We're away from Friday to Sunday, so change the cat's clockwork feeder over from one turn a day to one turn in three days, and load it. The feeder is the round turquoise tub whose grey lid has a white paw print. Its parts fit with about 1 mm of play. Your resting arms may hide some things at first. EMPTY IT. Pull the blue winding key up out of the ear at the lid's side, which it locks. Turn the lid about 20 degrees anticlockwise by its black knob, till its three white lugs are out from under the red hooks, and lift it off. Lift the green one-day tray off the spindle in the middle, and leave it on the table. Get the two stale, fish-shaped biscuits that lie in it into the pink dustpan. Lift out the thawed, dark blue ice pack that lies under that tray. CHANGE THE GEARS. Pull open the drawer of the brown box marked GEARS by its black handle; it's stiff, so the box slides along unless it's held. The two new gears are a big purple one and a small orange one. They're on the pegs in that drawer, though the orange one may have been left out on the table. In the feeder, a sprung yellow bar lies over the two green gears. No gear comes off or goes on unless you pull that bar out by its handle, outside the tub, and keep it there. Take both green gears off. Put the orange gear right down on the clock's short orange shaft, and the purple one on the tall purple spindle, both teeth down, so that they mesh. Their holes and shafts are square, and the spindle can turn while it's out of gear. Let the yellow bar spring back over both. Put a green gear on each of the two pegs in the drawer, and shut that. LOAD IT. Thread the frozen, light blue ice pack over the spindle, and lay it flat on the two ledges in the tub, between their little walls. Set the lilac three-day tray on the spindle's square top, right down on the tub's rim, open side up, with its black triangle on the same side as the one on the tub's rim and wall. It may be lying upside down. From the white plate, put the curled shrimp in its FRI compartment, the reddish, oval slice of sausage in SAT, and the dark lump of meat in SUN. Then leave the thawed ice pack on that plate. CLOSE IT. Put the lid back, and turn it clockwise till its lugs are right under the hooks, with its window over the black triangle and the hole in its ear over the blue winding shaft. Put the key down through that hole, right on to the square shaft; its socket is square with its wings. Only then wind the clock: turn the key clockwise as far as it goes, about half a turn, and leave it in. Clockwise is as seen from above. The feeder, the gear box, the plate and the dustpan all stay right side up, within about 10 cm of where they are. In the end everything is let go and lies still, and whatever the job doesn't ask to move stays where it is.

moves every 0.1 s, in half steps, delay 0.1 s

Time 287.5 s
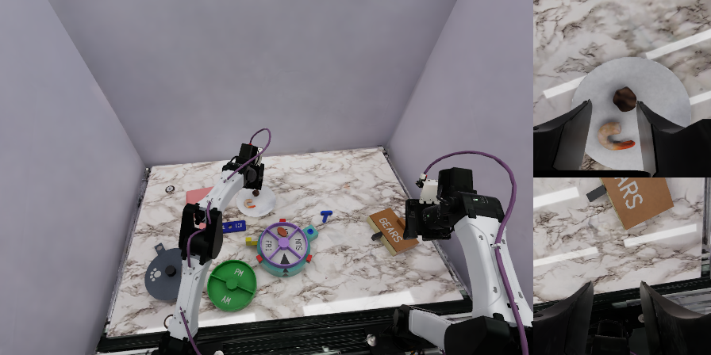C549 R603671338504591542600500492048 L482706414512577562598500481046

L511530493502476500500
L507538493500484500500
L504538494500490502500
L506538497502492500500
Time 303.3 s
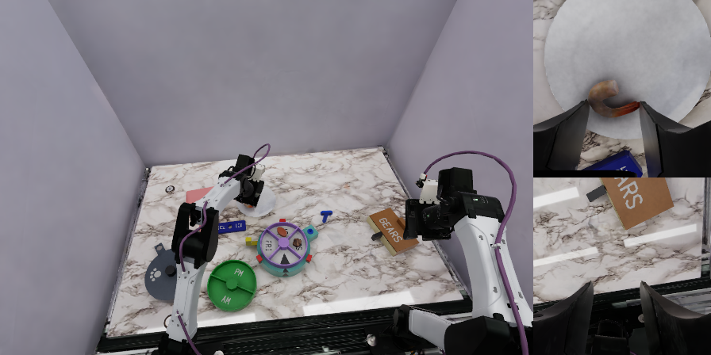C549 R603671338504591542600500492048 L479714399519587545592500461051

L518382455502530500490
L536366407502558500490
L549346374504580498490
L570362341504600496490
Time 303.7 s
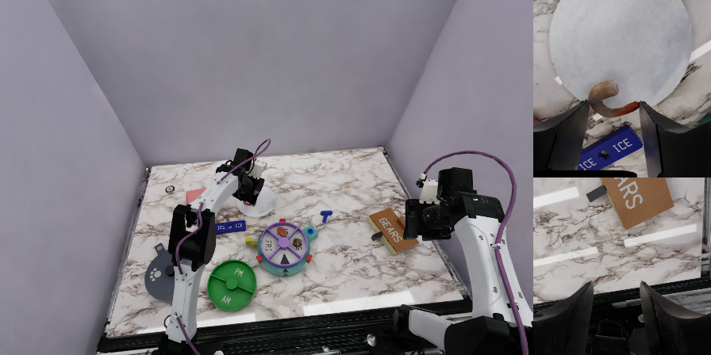C549 R603671338504591542600500492048 L479704394523588541586501449051

L581394318500614498490
L582452310496616500490
L574494310494614501490
L563526329492600501490
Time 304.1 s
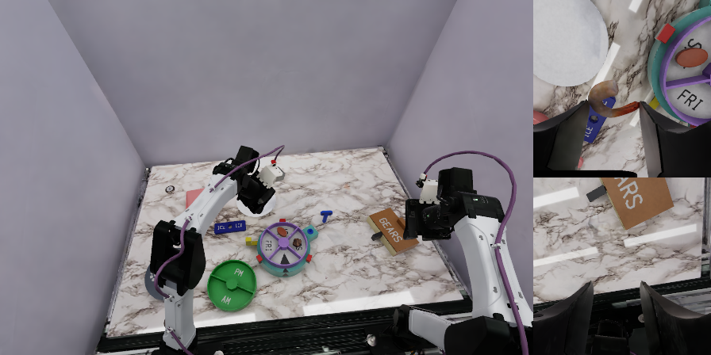C549 R603671338504591542600500492048 L490687372541587528551503414051

L553534352494586499490
L541536391498564496490
L531540418501548494490
L522538452503530492490
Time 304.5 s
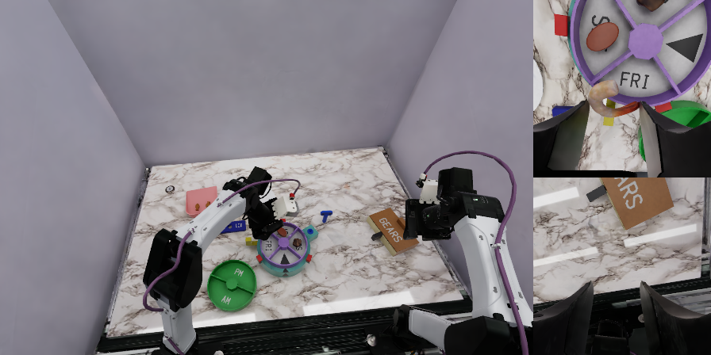C549 R603671338504591542600500492048 L496694352545589506515499401051

L520534476505520490490
L519530488505512490490
L517530491503508490490
L513522487501506492490
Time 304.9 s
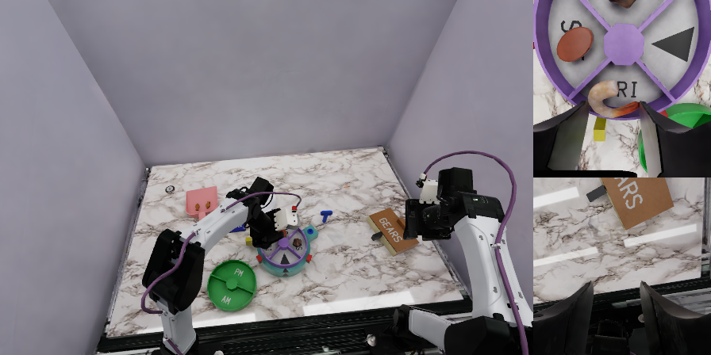C549 R603671338504591542600500492048 L497700349546588503506500400051

L513514487501506494490
L511508487498504496490
L509506485
L507506483
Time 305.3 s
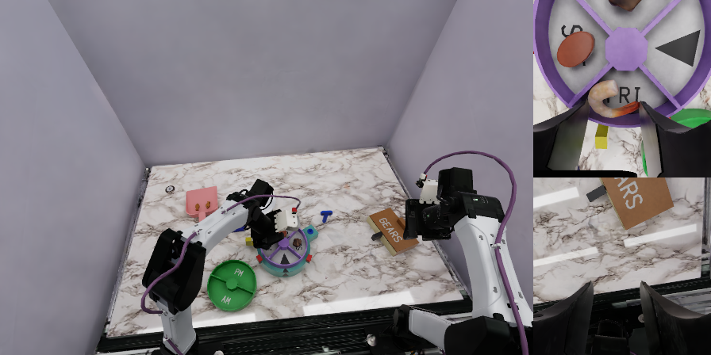C549 R603671338504591542600500492048 L498702349548588504505502400051

L506506480496504498490
L505506482
L505502486
L504494494
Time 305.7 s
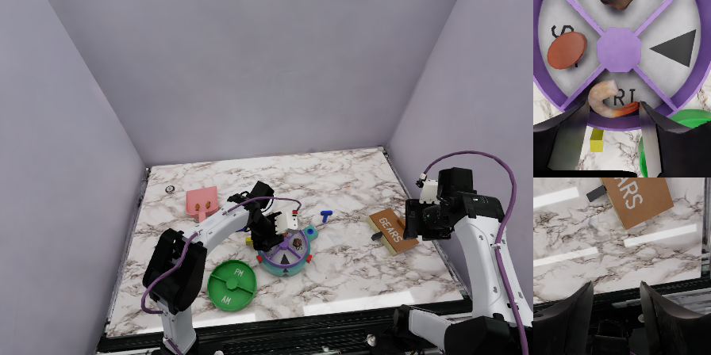C549 R603671338504591542600500492048 L498703348548588502504500400051

L504492498
L502492500
L502494500
L500494500
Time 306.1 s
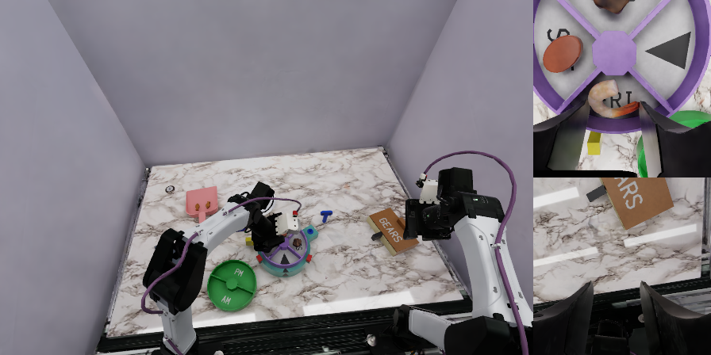C549 R603671338504591542600500492048 L499703347549587501504499400051

L500494500
L500494500
hold
hold
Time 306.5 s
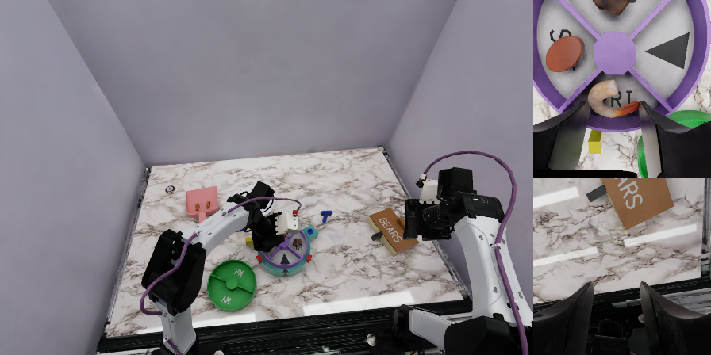C549 R603671338504591542600500492048 L499702347549587502504500400051

hold
hold
L500502500500500500514
L498502500500500500510
L498502500500500500509
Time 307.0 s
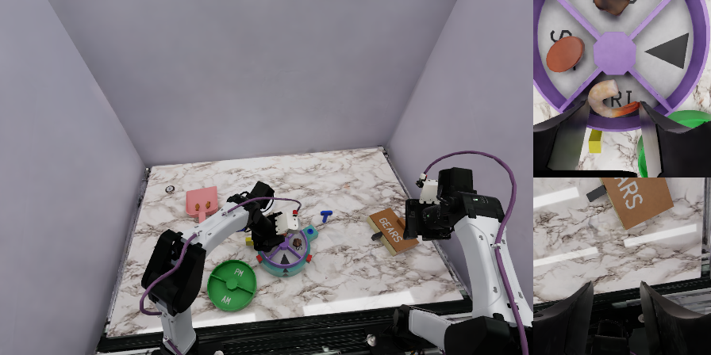C549 R603671338504591542600500492048 L499702347549587502504500400056

hold
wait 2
L500480502
L500460500
L496440504
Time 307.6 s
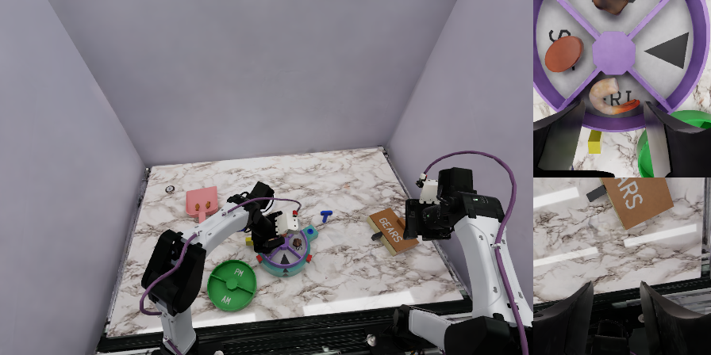C549 R603671338504591542600500492048 L499702347549587502503500400061

L491424507
L462422527500496498500
L428430540498494498500
L386456563496490496500
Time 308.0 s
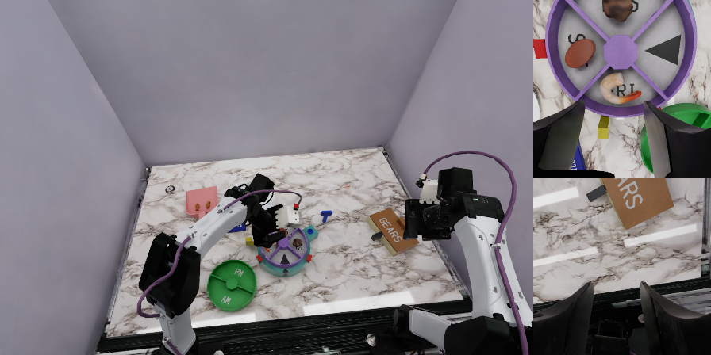C549 R603671338504591542600500492048 L499693349551586504503503400061

L359480580494488496500
L352518584493490493500
L359548582491494493500
L384582567489498493500
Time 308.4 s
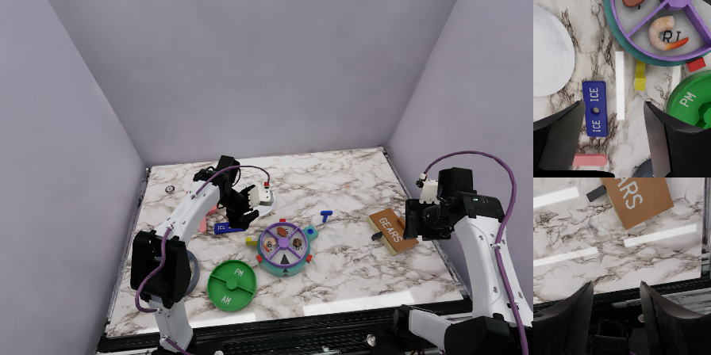C549 R603671338504591542600500492048 L478687363553584511512505401061

L407594552491502493500
L445588534493504493500
L470578526497504494500
L489552517499504494500
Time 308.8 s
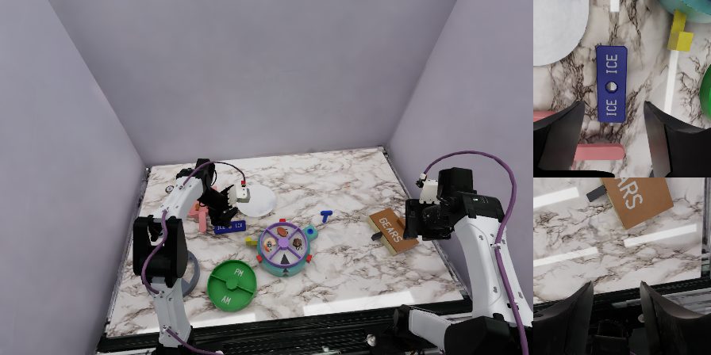C549 R603671338504591542600500492048 L463699371554583509515501401061

L495538508
L498528502
L496526498494498498500
L494528496492498499500
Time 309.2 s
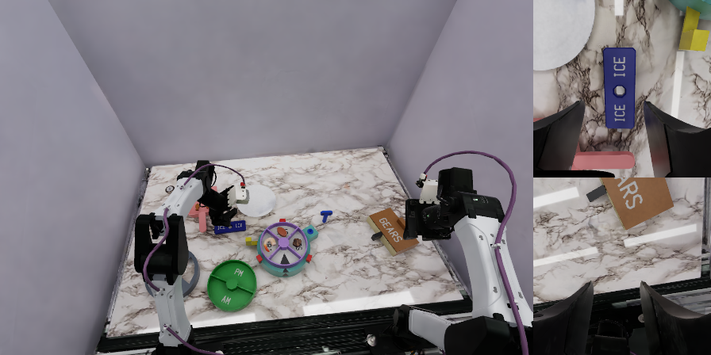C549 R603671338504591542600500492048 L463701373556582510512504401061

L495528494490498499500
L494522496492498499500
L494516496492498499500
L494504498
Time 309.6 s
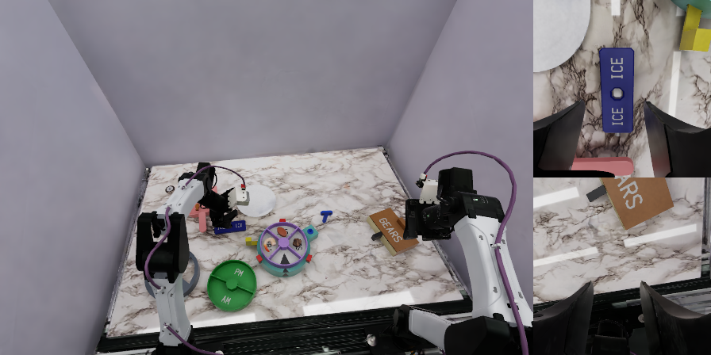C549 R603671338504591542600500492048 L463705372556582508512501401061

L496498498
L498494498
L500494500
L502494500
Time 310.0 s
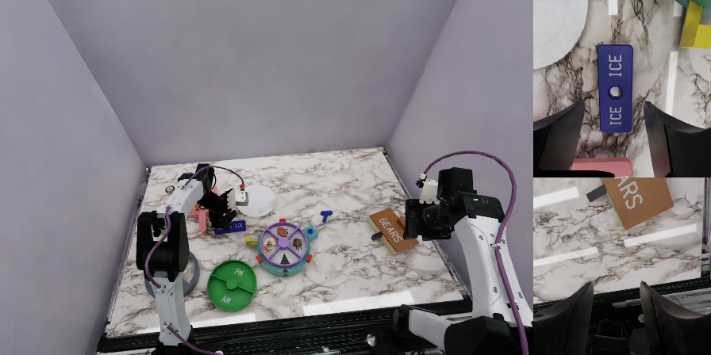C549 R603671338504591542600500492048 L462705372556582507513500401061

L502494502
L502496504
hold
hold
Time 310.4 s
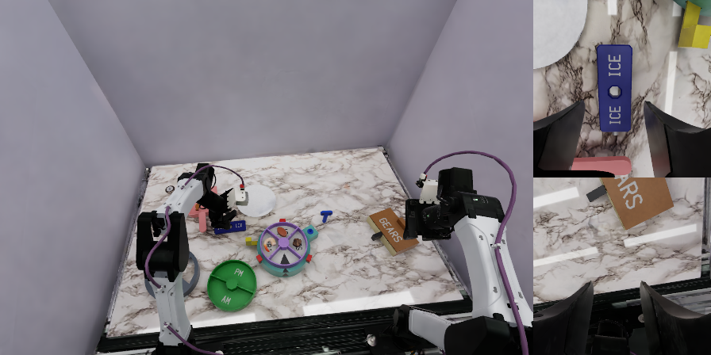C549 R603671338504591542600500492048 L462705372556582507513500401061

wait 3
L500518502
L498534504502500502500
L498544504
L498550504
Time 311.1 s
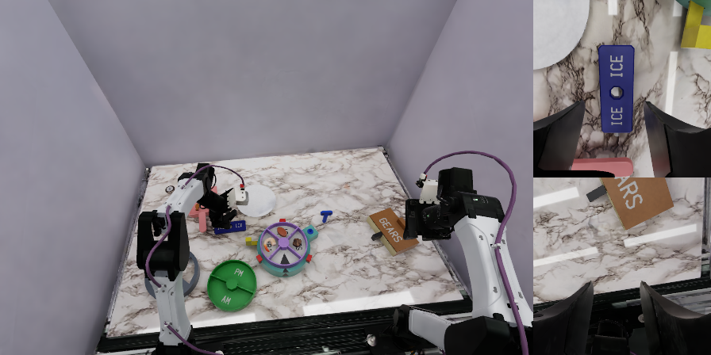C549 R603671338504591542600500492048 L462706373556582507513500401061

L498548502
L498544502
L496542500
L496542498
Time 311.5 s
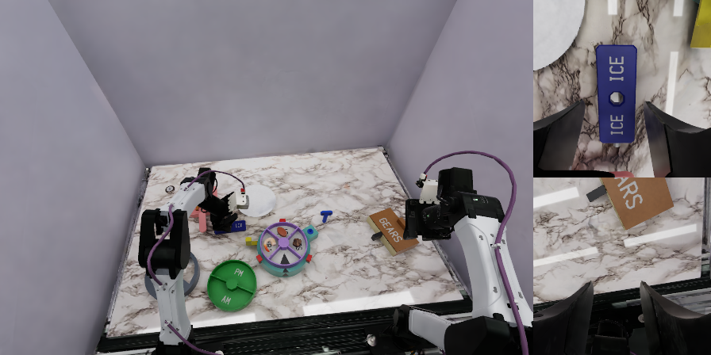C549 R603671338504591542600500492048 L462712373556582507513500401061

L496534500
L498524500
L498516502
L496512500
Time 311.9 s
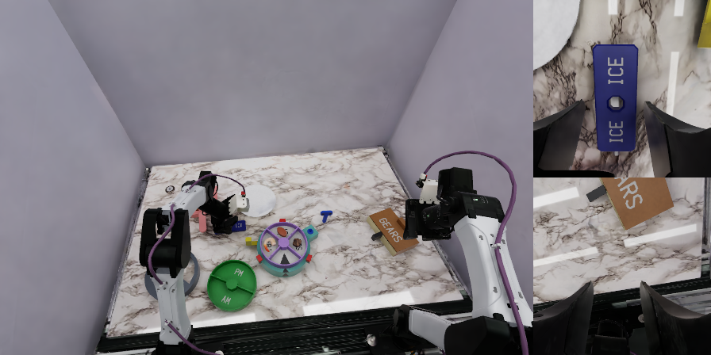C549 R603671338504591542600500492048 L462715373556582507513500401061

L496512496
L496512496
L496510496
L498504500
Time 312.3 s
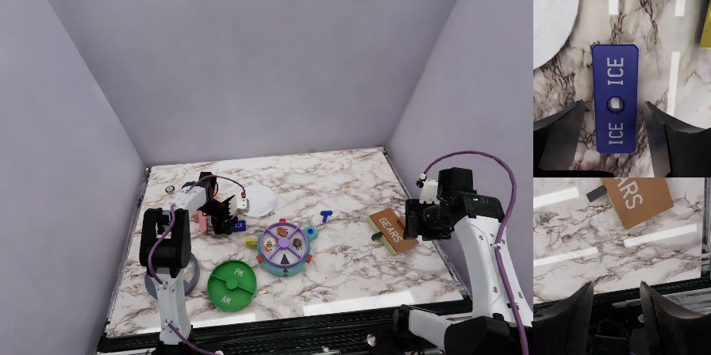C549 R603671338504591542600500492048 L462716372556582507513500401061

L498502502
hold
hold
L498500498498500502470
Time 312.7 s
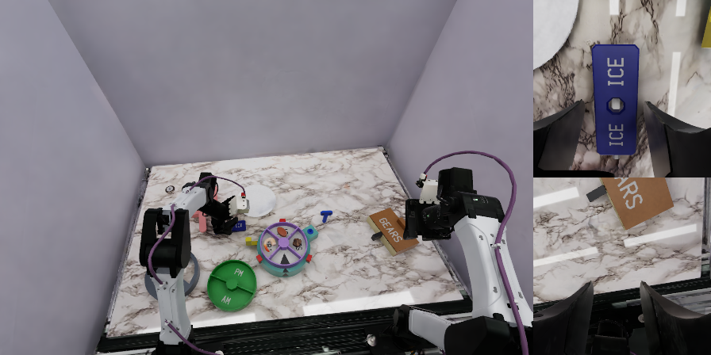C549 R603671338504591542600500492048 L462716373556582508513501401061

L498498500498500502470
L498498500498500502478
L498498500500500502488
L498498500500500502488
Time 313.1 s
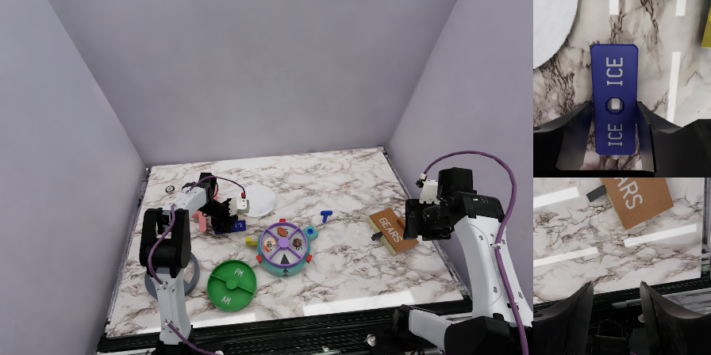C549 R603671338504591542600500492048 L462717372556582508513501401044

L496498500500500502488
hold
hold
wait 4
L502476502
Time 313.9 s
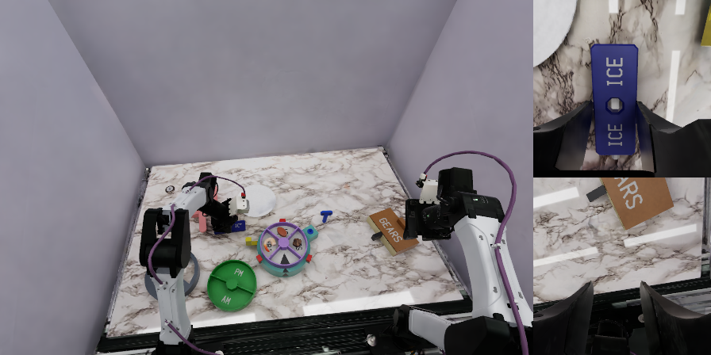C549 R603671338504591542600500492048 L462716372556583508513500401044

L502454502
L515424517500492498490
L527402532502484494490
L547394556503472492490
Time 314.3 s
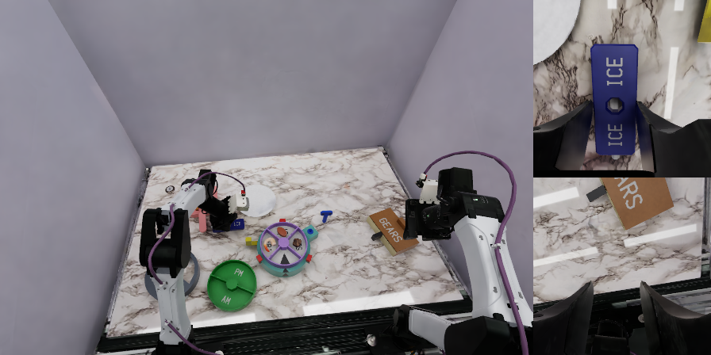C549 R603671338504591542600500492048 L461712374554584508514500401044

L569398568501462492490
L595426590499450490490
L609462608495440490490
L605518609489436489490
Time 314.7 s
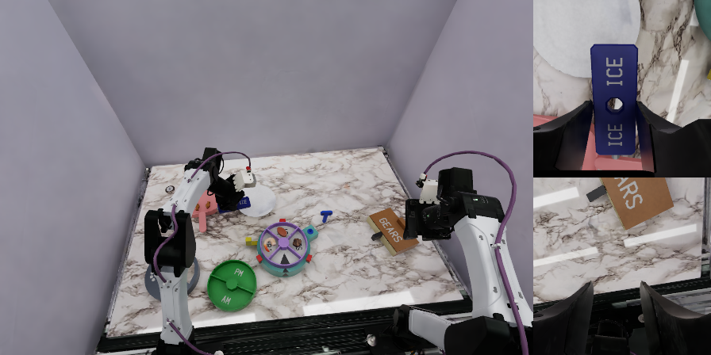C549 R603671338504591542600500492048 L469696387553583521529506404044

L597550612491434489490
L569564588495446490490
L548562568501456490490
L528542547507470491490
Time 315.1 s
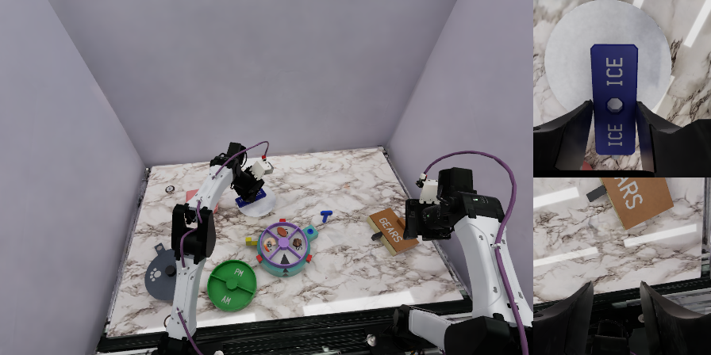C549 R603671338504591542600500492048 L482706399546584527552499414044

L521526540511482491490
L520528530511490491490
L522532524509494491490
L520526520509496493490
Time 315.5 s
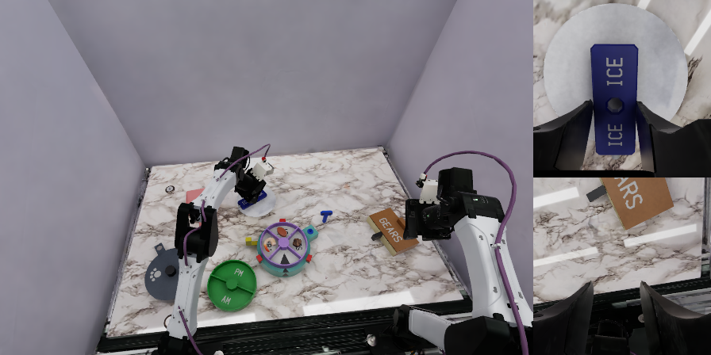C549 R603671338504591542600500492048 L483711402544584532559500419044

L521516518507498493490
L521504518509498493490
L523498516509498493490
L521498516509498493490
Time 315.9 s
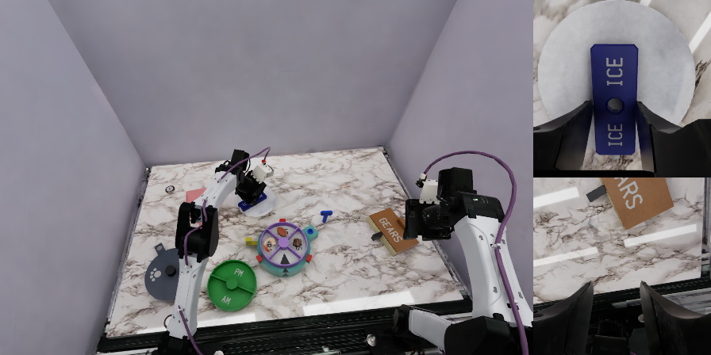C549 R603671338504591542600500492048 L483714403543584533560500420044

L521498514507498493490
L519496512505500492490
L515496507504500494490
L512498505
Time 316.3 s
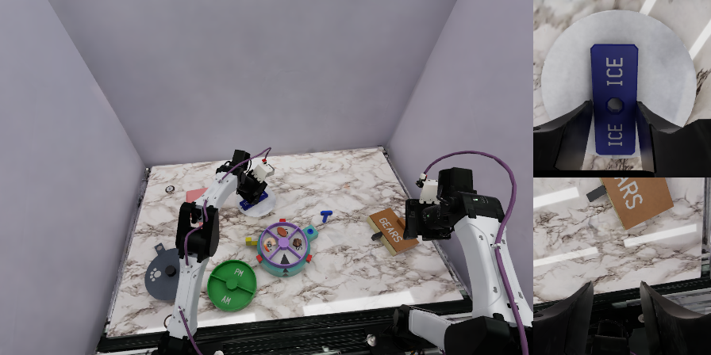C549 R603671338504591542600500492048 L484714404544583535561501421044

L506500502
L504498500
L502496498
L502496498
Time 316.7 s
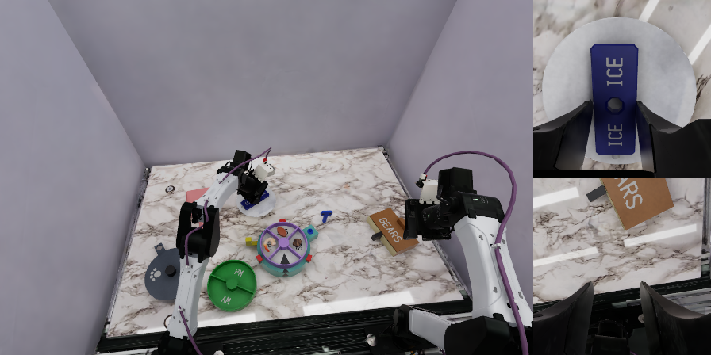C549 R603671338504591542600500492048 L485715405545582536561502421044

L500498496
L500498496
L500498496
hold
hold
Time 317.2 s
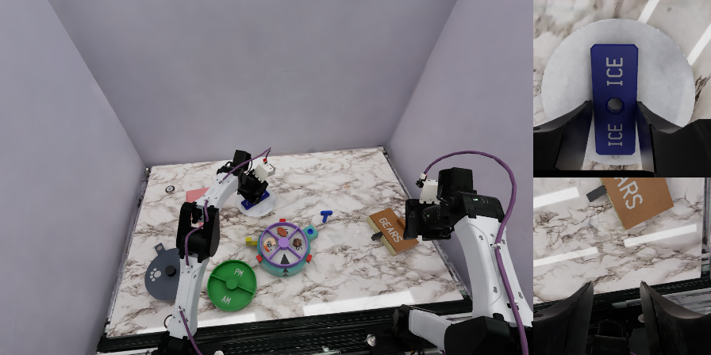C549 R603671338504591542600500492048 L485715405546581536561501421044

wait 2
L500498498498502500514
L500498498498502500513
L498498498498502500512
L496498500
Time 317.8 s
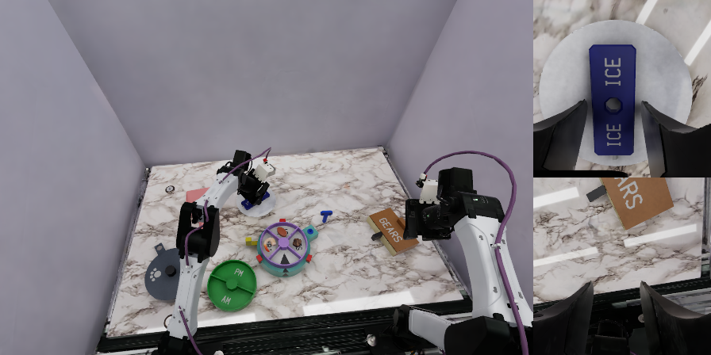C549 R603671338504591542600500492048 L486715405547581535560500420055

L496498502
L496498504
L496496506
L495474508
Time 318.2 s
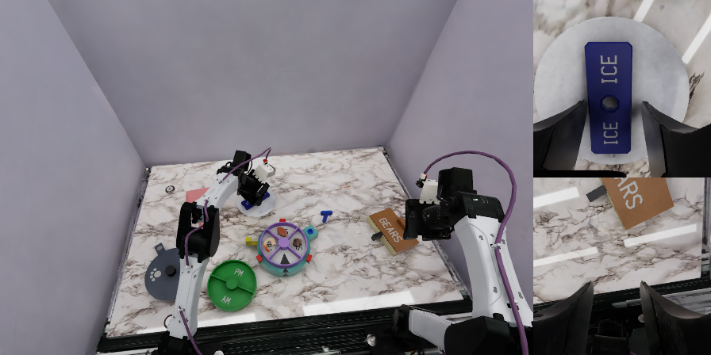C549 R603671338504591542600500492048 L486715404547582534560499420056

L495456508
L492440501502494502500
L485438491500490502500
L457440458494466505500
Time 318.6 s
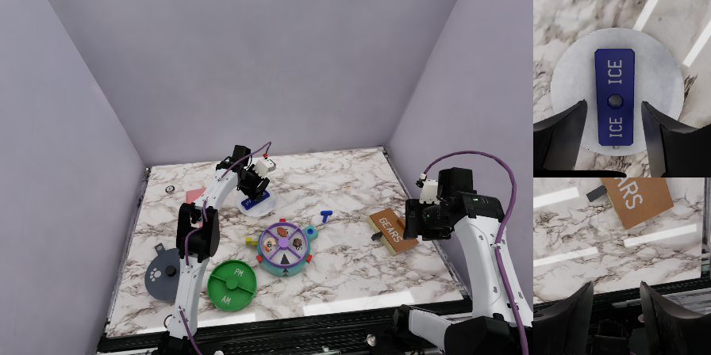C549 R603671338504591542600500492048 L486709405547581536560500420056

L431422434493444507500
L407410412493416509500
L398400419501400510500
L395418431501388510500
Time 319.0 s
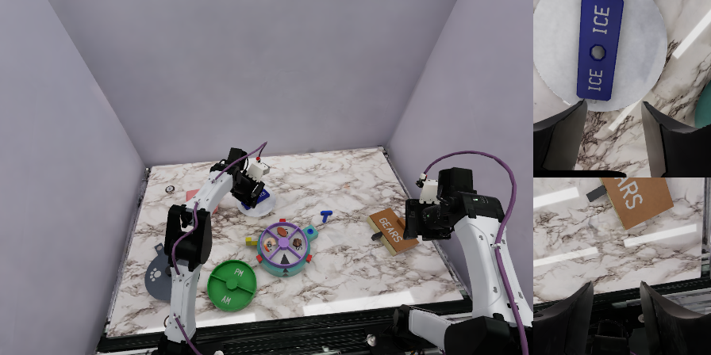C549 R603671338504591542600500492048 L479702391536586536575496434056

L389448431497382508500
L386474428491378507500
L382486420488376505500
L383486416488376505500
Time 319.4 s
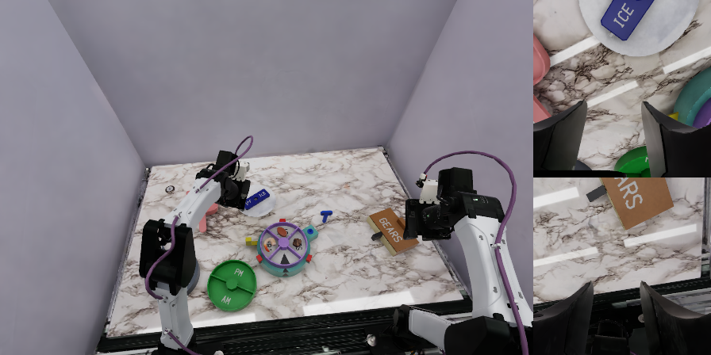C549 R603671338504591542600500492048 L467693379513589545597497476056

L385484408486376503500
L386486402486376501500
L384490398484376501500
L385498392484376499500
